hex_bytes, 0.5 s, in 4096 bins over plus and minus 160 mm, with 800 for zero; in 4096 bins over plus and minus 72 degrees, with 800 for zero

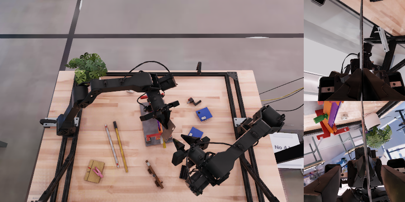R 101 792 210, -58 37 73, -81 -38 -46, 41. L 54 797 262, 37 43 -83, 80 31 52, 2. Camera 1029, -1 90 43, 100 1 0

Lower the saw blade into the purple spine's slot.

4A26196BE8BA979C2B6EBB2A6F8696642C3895EFFF
